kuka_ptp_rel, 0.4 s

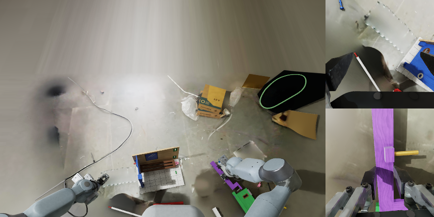R joints 13 48 -113 73 94 -25 1, 394 -365 42, 3 -3 -100, 59 -81 4, 27. L joints 79 9 0 -123 -152 -9 -35, 299 378 252, 27 -1 -96, 73 -65 21, 100. Camera 41 14 1564, 50 2 -87, 1 -100 -2

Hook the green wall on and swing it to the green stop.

R: PTP_REL {A1 -1.51, A2 1.92, A3 -1.18, A4 -2.67, A5 1.36, A6 1.71, A7 -0.86}
R: GRIP(0.0)
L: GRIP(101.3)
